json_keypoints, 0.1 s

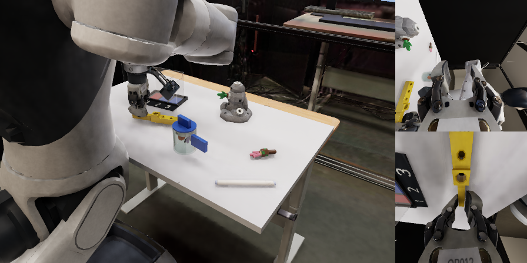R 319 133 26, -2 1 -100, -93 -36 1, 14. L 494 35 239, -6 -100 0, 0 0 100, 48. Camera -253 -539 490, 67 52 -53, 61 -79 0
{"right": {"points": [320.9, 131.6, 145.7, 335.1, 138.8, 25.5, 303.1, 126.7, 25.9]}, "left": {"points": [501.7, 154.7, 238.8, 494.3, 34.9, 272.7, 494.1, 34.9, 204.9]}}

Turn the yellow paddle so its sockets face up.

{"right": {"points": [322.6, 130.6, 139.0, 331.3, 134.5, 19.0, 312.6, 127.4, 19.1]}, "left": {"points": [501.7, 154.8, 238.9, 494.4, 35.0, 273.1, 494.1, 35.0, 204.7]}}
